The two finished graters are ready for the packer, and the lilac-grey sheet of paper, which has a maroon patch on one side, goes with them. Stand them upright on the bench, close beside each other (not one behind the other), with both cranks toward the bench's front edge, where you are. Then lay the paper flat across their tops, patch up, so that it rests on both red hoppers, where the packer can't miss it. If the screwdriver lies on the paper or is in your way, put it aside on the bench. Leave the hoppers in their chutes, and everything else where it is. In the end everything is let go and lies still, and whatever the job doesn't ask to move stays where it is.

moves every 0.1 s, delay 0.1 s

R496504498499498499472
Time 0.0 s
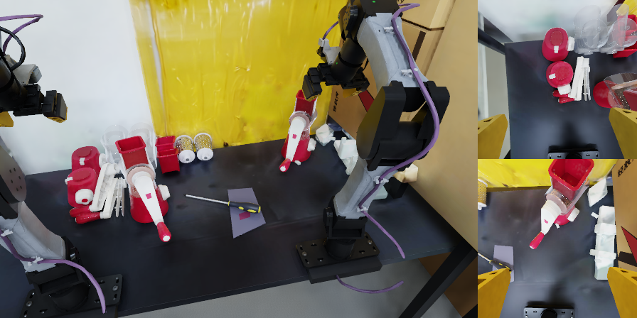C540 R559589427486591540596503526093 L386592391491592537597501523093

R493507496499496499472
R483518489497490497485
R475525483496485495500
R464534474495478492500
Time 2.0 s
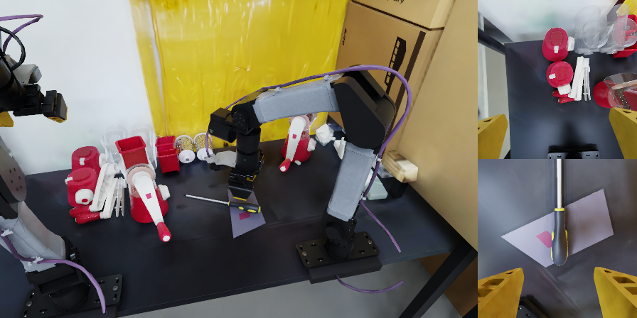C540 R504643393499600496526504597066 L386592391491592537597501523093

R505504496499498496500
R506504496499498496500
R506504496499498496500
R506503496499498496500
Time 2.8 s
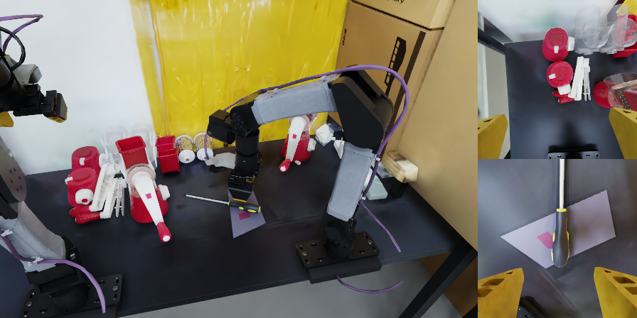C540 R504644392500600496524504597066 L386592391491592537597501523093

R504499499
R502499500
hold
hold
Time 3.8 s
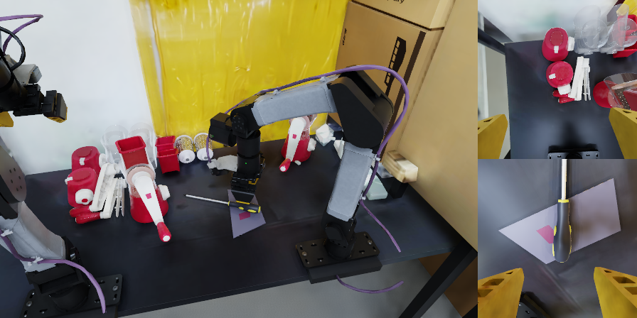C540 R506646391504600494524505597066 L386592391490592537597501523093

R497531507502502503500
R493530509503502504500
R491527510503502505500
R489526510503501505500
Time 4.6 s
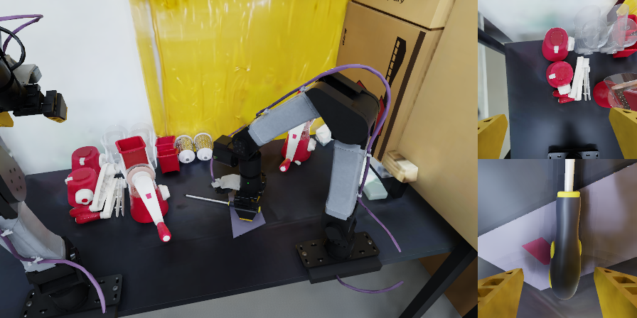C540 R508662391506600493525505597066 L386592391490592537597501523093

R493503507502501504500
R494503506502501503500
R495502505502501503500
R496502505502501503500
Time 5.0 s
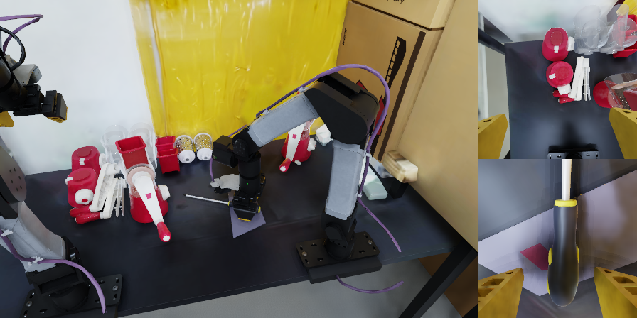C540 R507662391504600494525505597066 L386592391490592537597501523093

R497502504
R497501503
R498500502
hold
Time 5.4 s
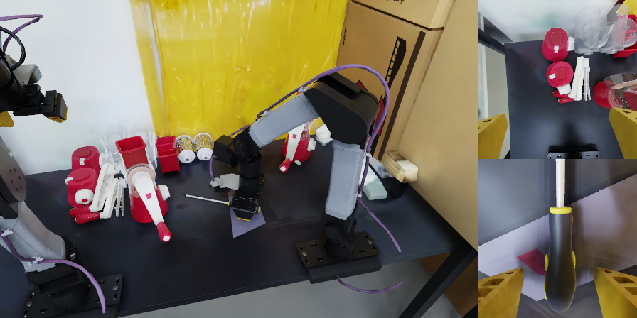C540 R507663392502600495525504597066 L386592391490592537597501523093

hold
hold
R500500500499500499494
R500500500500500499494
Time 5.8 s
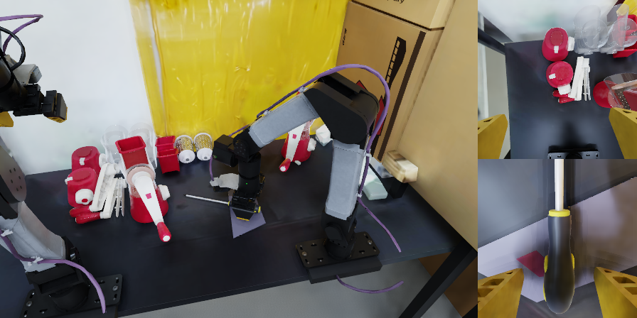C540 R506663392501600496525504597065 L386592391490592537597501523093

R500500500500500499488
R500499500500500500488
R500499500500500500488
R500499499500500500488
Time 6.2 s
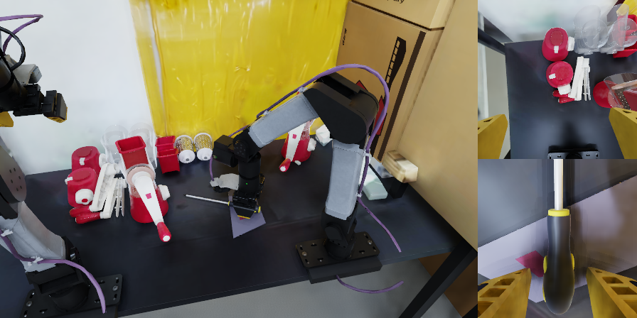C540 R506663392502600496525504597049 L386592391490592537597501523093

R500499500500500500488
R500499500500500500488
R500499500500500500488
R500499500500500500488
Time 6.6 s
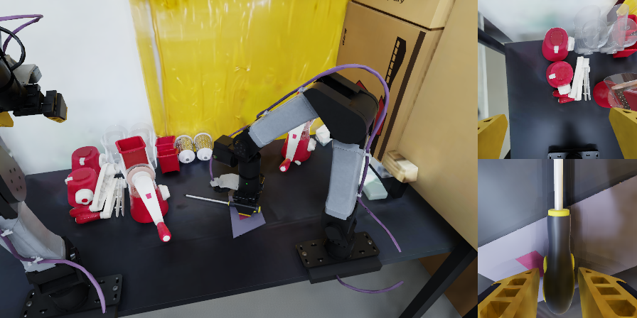C540 R506663392502600496525504597031 L386592391490592537597501523093

R500499500500500500488
R500499500500500500488
R500499500500500500494
R500499500500500500494
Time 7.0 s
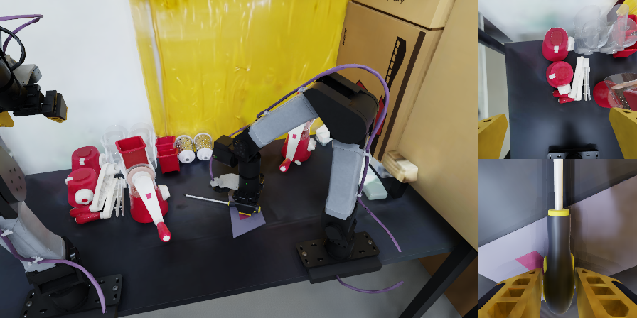C540 R506663392502600496525504597027 L386592391490592537597501523093

R500499500500500500494
R500499500500500500504
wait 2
R500495500
R500491500
R501479500
R502468500500502500500
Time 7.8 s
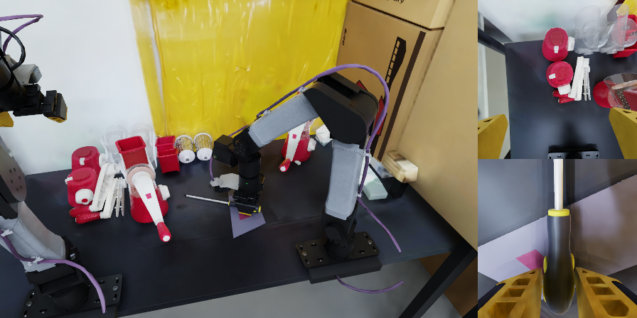C540 R507663392503600495525504597027 L386592391490592537597501523093

R519466499501514501500
R536468497501526502500
R558482493500540501500
R572496488498548499500
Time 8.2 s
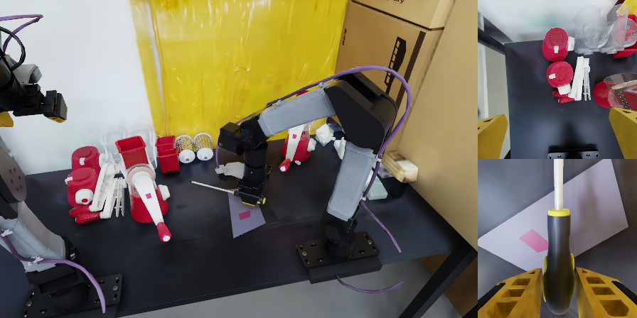C540 R512653394499600497539503592027 L386592391490592537597501523093

R568505486497546498500
R557505488498542499500
R537504492499531500500
R525505493500522500500
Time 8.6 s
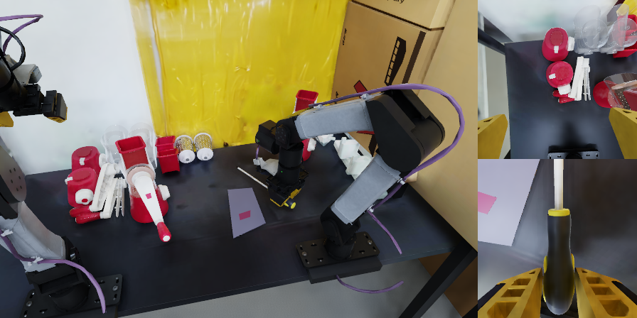C540 R534653392499600495576504565027 L386592391490592537597501523093

R513508494500513500500
R508510495500508500500
R504511498501505501500
R501511501502503502500
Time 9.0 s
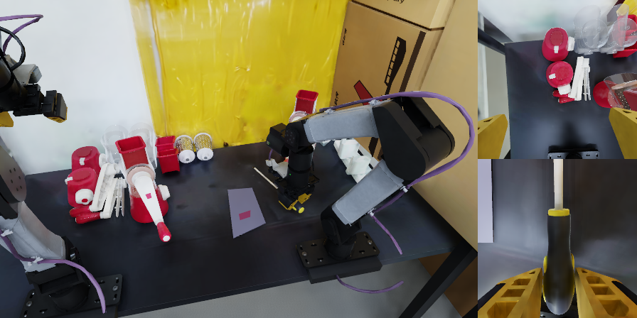C540 R539655390500600493584504554027 L386592391490592537597501523093

R498512503503502502500
R497513504503502502500
R496514505503502502500
R497515504502502502500
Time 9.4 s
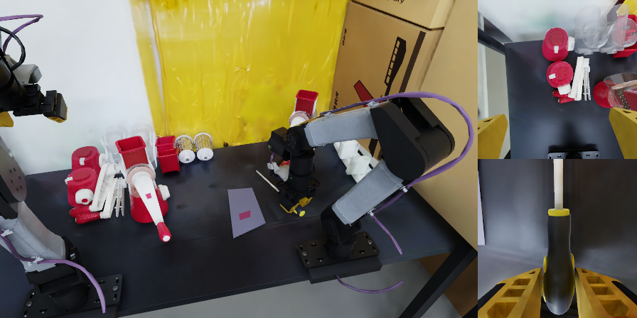C540 R540658390500600494584504553027 L386592391490592537597501523093

R497514504
R497512504502501502500
R497509504502501502500
R497507503
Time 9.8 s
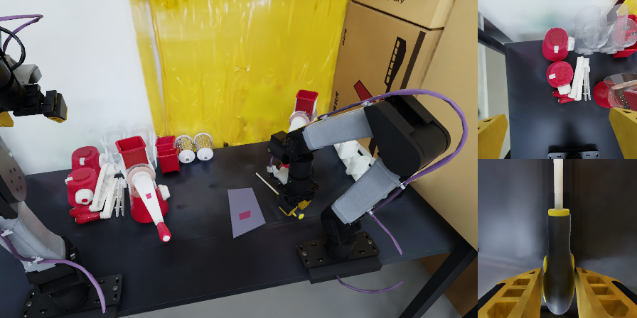C540 R540661390500600494585504553027 L386592391490592537597501523093

R498505502
R499505502
R499505501
R499505501
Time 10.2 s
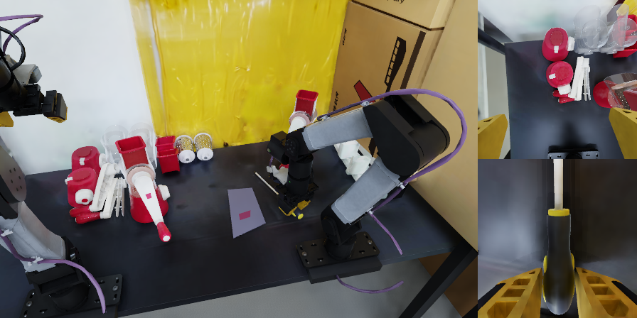C540 R539661391499600495585504553027 L386592391490592537597501523093

R499504501
R498502501
hold
hold
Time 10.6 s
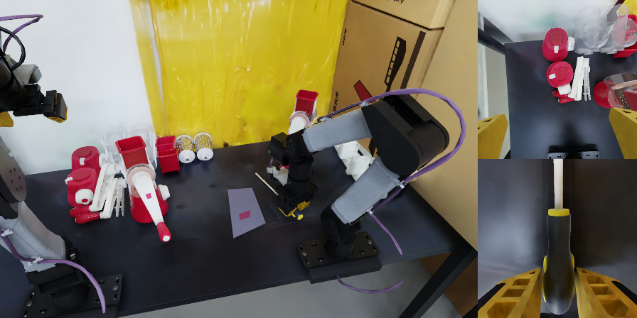C540 R539662391499600495585504553027 L386592391490592537597501523093

hold
hold
hold
R500500499500500500540
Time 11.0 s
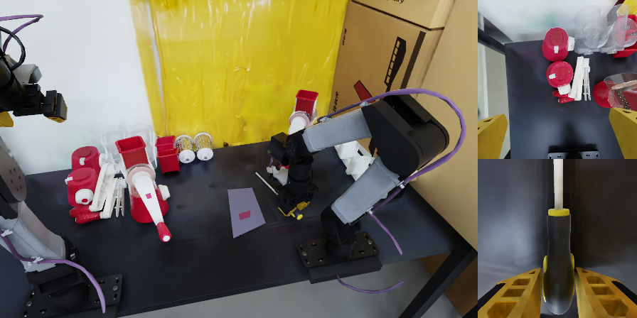C540 R539662391498600496585504552027 L386592391490592537597501523093

R500500499500500500540
R500500499500500500540
R500500499500500500527
R500500499500500500519
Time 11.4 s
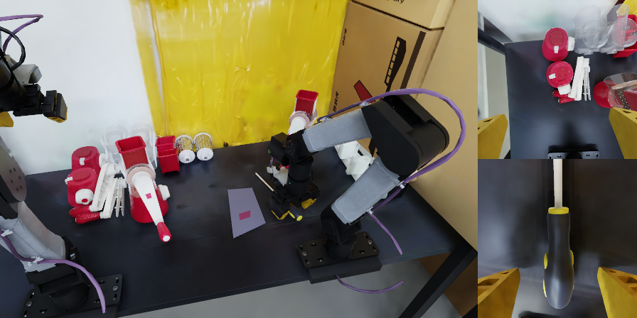C540 R539663391498600496585504552080 L386592391490592537597501523093

R500499500500500500506
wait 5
R500496500
R500492500
R500481500
R499469501
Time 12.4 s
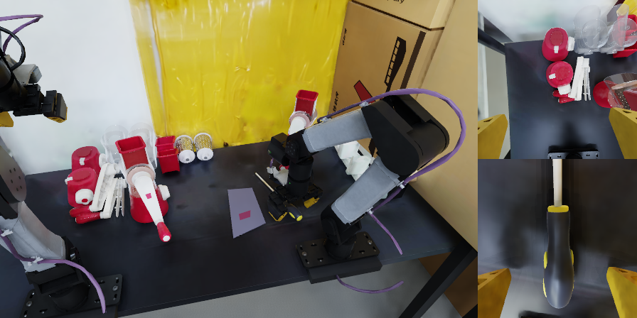C540 R539662391499600495585504552092 L386592391490592537597501523093

R499454513504504501500
R502445521506508500500
R509443536510516499500
R515443547513523498500
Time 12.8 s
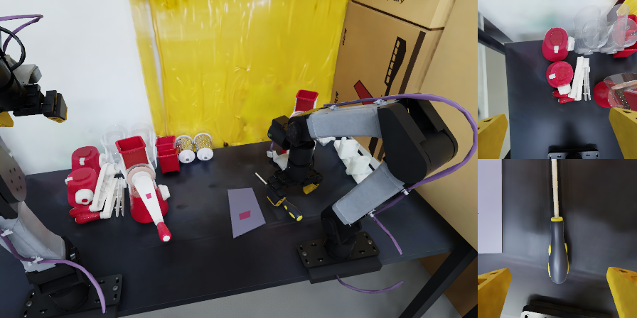C540 R538649396495600501587504548092 L386592391490592537597501523093

R519444556516527497500
R519445560517528497500
R518447563517529497500
R518448564518530497500
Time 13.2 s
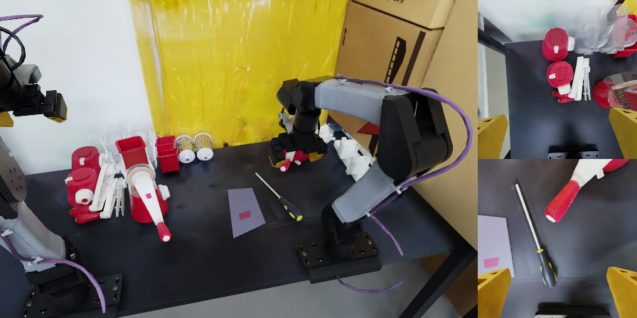C540 R541631414495598519597500524092 L386592391490592537597501523093

R518447566519531497500
R519446567520532497500
R519449563519530497500
R519452558518529498500
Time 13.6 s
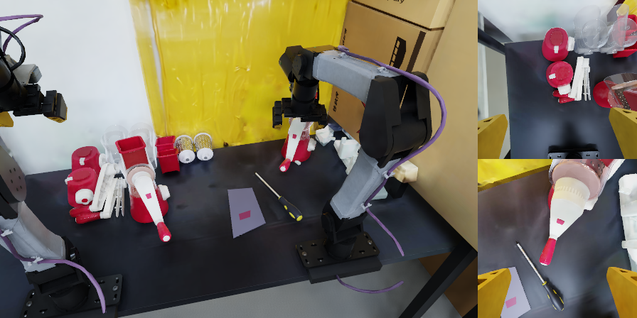C540 R544615434503593536600499495092 L386592391490592537597501523093

R518460547515525498500
R517467539513522497500
R514477527509516497500
R513483520507513497500
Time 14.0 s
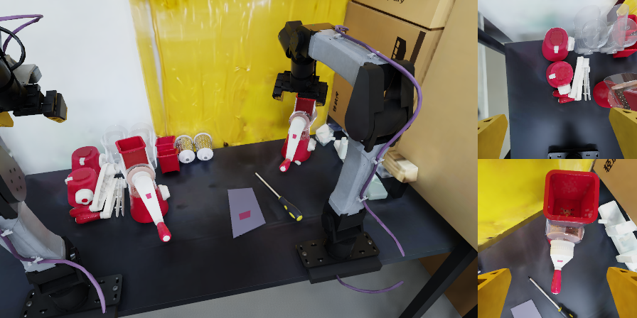C540 R546603448511587548597502474092 L386592391490592537597501523093

R511489513505509497500
R510492509504506497500
R509494507503505497500
R508494507503504497500
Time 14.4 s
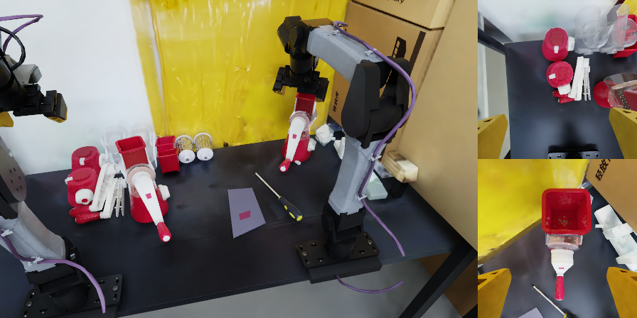C540 R547601450514586549595503468092 L386592391490592537597501523093

R508495507502504497500
R508494507503503497500
R506495506502503497500
R504497504502502498500
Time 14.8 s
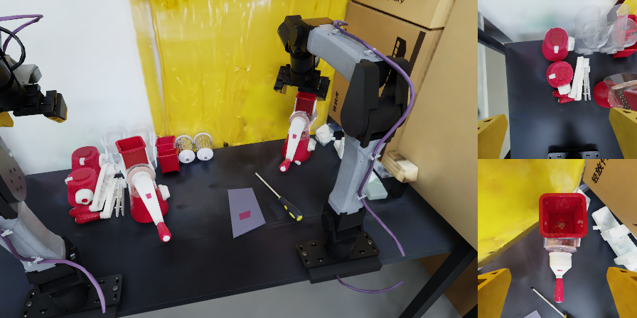C540 R549600451517585550594502466092 L386592391490592537597501523093

R502498503
R500500502
hold
hold
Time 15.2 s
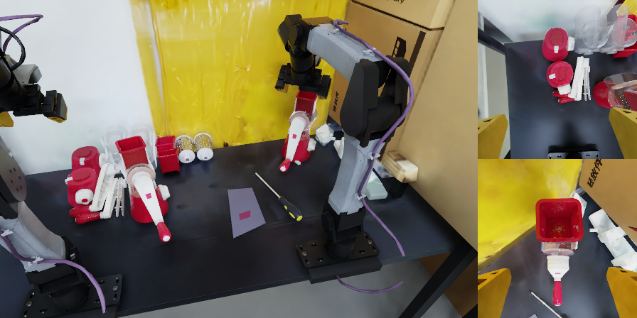C540 R550599451519584550594500465092 L386592391490592537597501523093

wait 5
R502501505
R505502508
R509508515500499500500
R511514519
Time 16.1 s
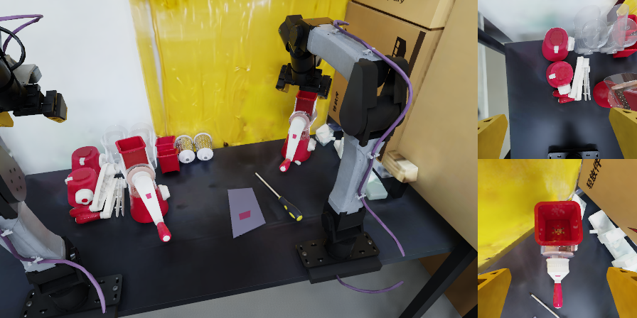C540 R551600453520584550593500463092 L386592391490592537597501523093

R509520521500496500500
R506526520499495501500
R503532519498495501500
R502535520498495502500
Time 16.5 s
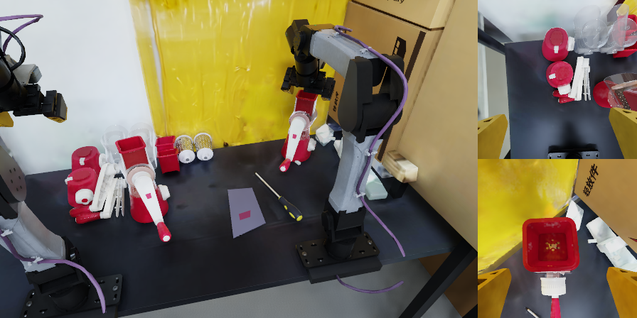C540 R556605459522583551592500461092 L386592391490592537597501523093

R501534520499495502500
R501532519500495502500
R500525515500495502500
R498519512500495502500
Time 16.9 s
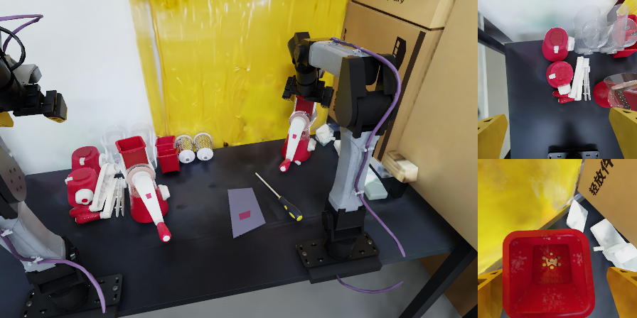C540 R558614465521584550592499462092 L386592391490592537597501523093

R497512507500495502500
R496509503499496502500
R496508500498496501500
R496508499498496501500
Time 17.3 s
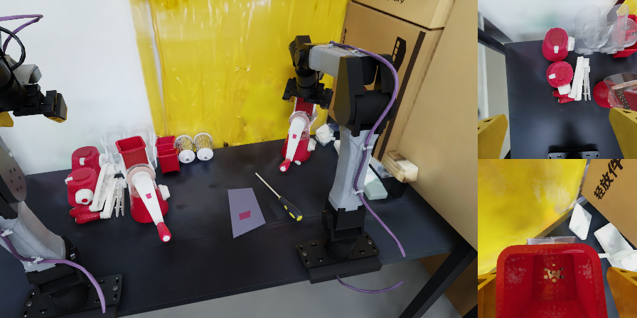C540 R558616467521583552593500462092 L386592391490592537597501523093

R496508498498496501500
R496509498498496501500
R496507498497497501500
R497504499
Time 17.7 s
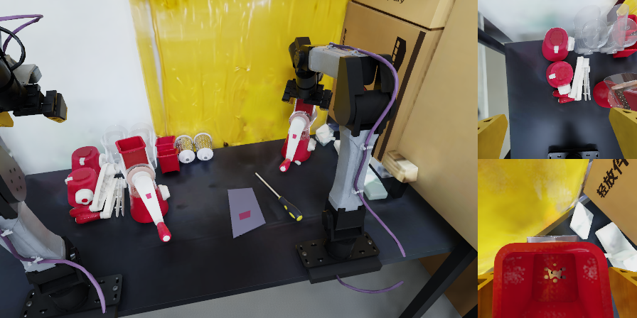C540 R558618467520584551593500464092 L386592391490592537597501523093

R498501500
hold
hold
R500499499500500500460
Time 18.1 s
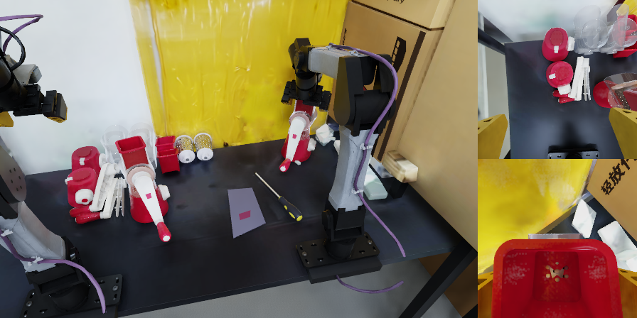C540 R557619467518584551594501466092 L386592391490592537597501523093

R501499499500500500460
R501499499500500500460
R501499499500501500460
R502499499500501500460
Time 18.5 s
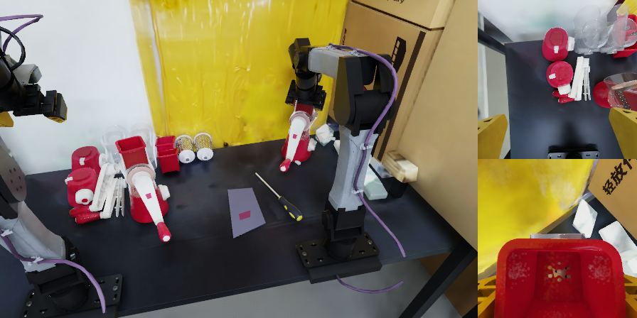C540 R557619467517584551594501466063 L386592391490592537597501523093

R501499499500501500460
R501499499
R501499499
R501499499
R501499499
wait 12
R501495499
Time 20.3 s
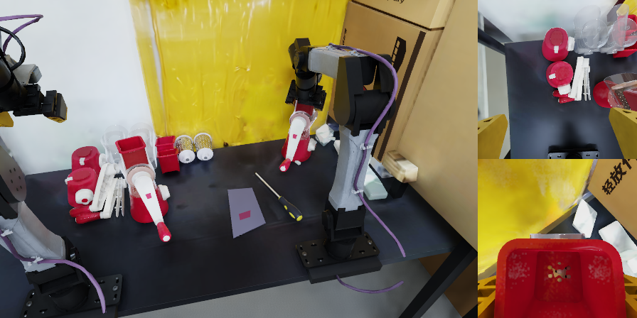C540 R557619467518584551594501465063 L386592391490592537597501523093

R501490500
R500480501
R500471502
R499469506504499500490
R498469510507499500490
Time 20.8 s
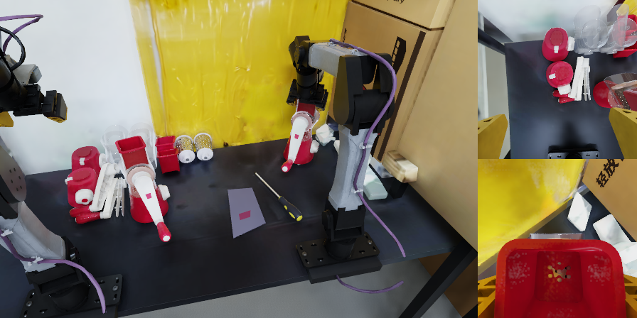C540 R558617464519587545593498465063 L386592391490592537597501523093

R498476512508499500490
R498481512508499500490
R497483513508499500490
R497483514509499501490
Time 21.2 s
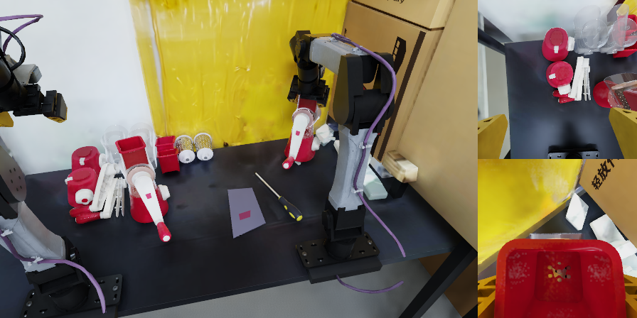C540 R558614463519588544593497465063 L386592391490592537597501523093

R497483515509499501490
R497482516510499501490
R497483516509499501490
R497486514508499500490
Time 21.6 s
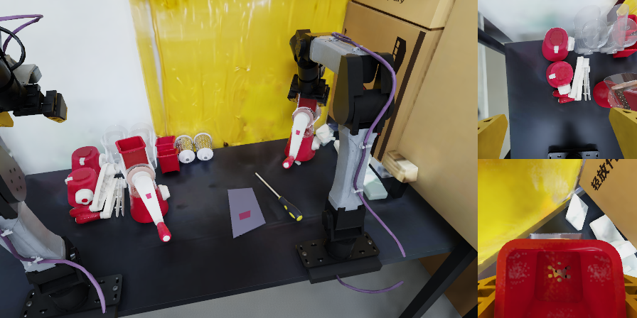C540 R558613464519588544593498465063 L386592391490592537597501523093

R498490511507499500490
R498494508505499500490
R499497504
hold
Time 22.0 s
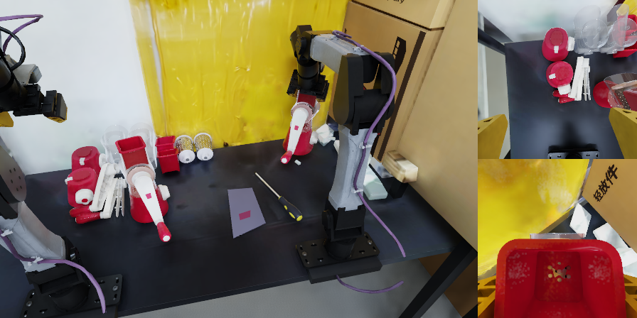C540 R557610467518585550593501465063 L386592391490592537597501523093

hold
hold
R495500495499498499490
R490499492
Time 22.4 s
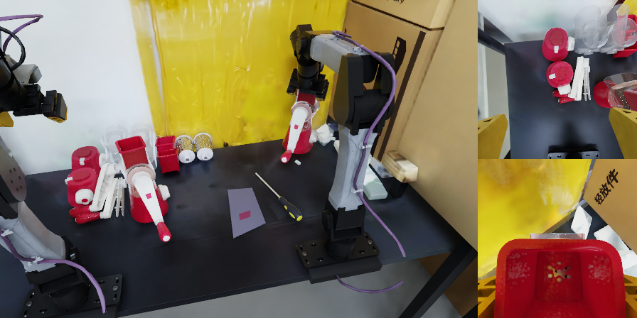C540 R557610467518584551594501465063 L386592391490592537597501523093

R477497484499496499490
R462495476499493500490
R448493465499490501490
R442488456499490501490
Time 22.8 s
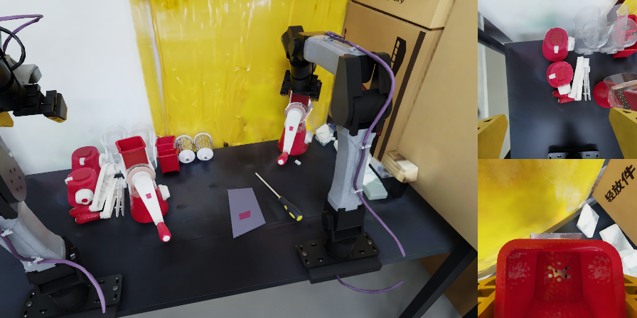C540 R549610466516584552596499472063 L386592391490592537597501523093

R442484452500491501490
R445484452499493501490
R449489454498494500490
R451491456498494499490
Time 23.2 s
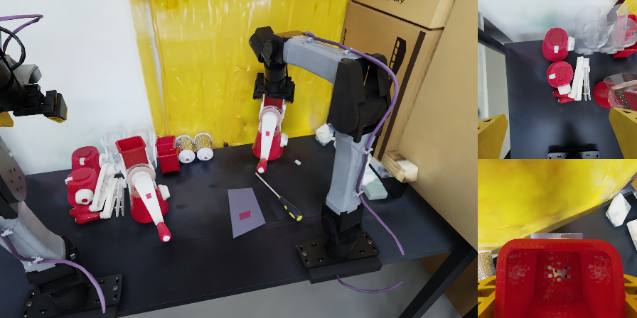C540 R526607454505584554599501488063 L386592391490592537597501523093

R451491457499494499490
R450490459500494499490
R450495460500495499490
R451503460499495498490
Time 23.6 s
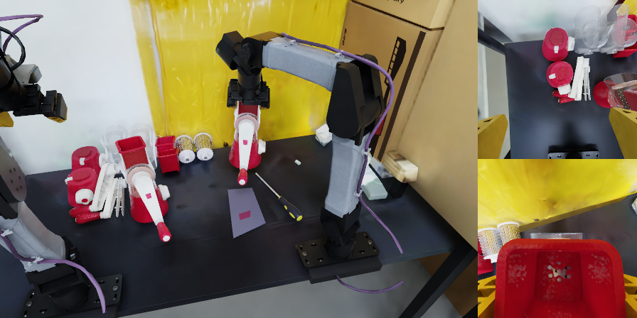C540 R506605441497584555600503502063 L386592391490592537597501523093

R451512461498495496490
R451517462497494495490
R450517464498494495490
R450514465499494496490
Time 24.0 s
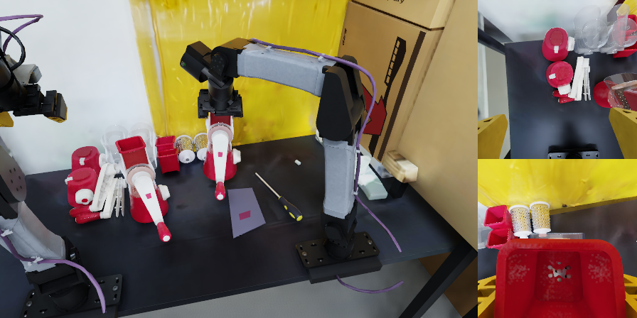C540 R485607428489584554599503515063 L386592391490592537597501523093

R456512469499495496490
R462511472500496496490
R477511480500499495490
R488511486500501495490
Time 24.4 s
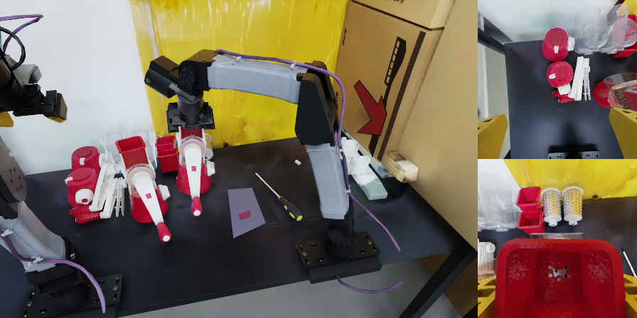C540 R467610418482584552597505525063 L386592391490592537597501523093

R499511493500502494490
R505510497500503494490
R507510499500503494490
R508512499500503494490
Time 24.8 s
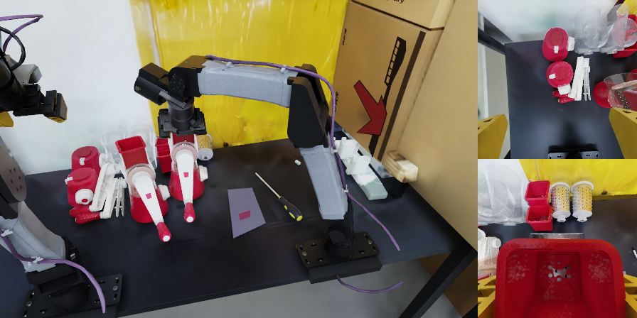C540 R463612415482584551596505527063 L386592391490592537597501523093

R508515498500503495490
R508518498500503495490
R508521499500503495490
R507519498500503495490
R506515499501502496490
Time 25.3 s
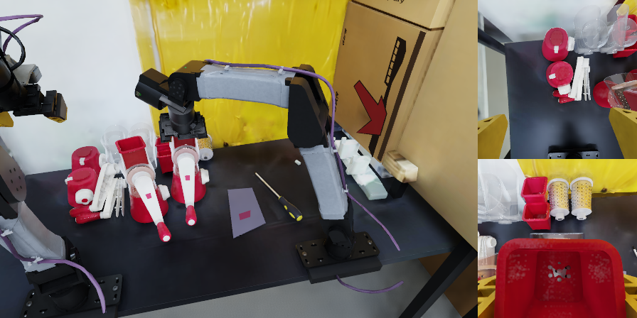C540 R464615415483584551596503527063 L386592391490592537597501523093

R506514499501502497490
R507512499501502496490
R507509498501502496490
R507505498501502497490
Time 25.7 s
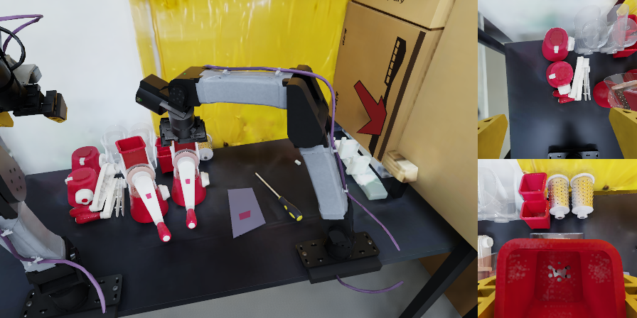C540 R463618415484584551596503526063 L386592391490592537597501523093

R507504498501502497490
R508505498500502496490
R509505497500502496490
R509505497500502496490
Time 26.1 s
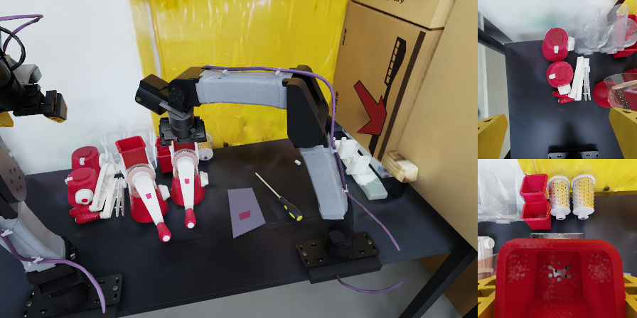C540 R463618415483584552596503526063 L386592391490592537597501523093

R508505497500502496490
R507503498499501497490
R507503498499501497490
R507503498499500497490
